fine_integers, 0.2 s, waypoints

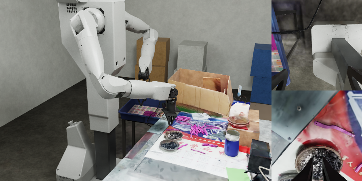R 502 -70 74, 0 -1 -100, 80 60 -1, 14. L 224 201 72, -2 0 -100, -1 -100 0, 89. Base. Camera 882 -1674 888, -34 88 -34, 93 36 0
50247,-7042,7440,14076,28063,-159,1433,22397,20059,7216,-31415,97,239,8908,0,0,0

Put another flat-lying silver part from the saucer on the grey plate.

52189,-8684,7232,14258,27884,-222,1416,22371,20045,7174,-31415,98,242,8901,-2,0,0
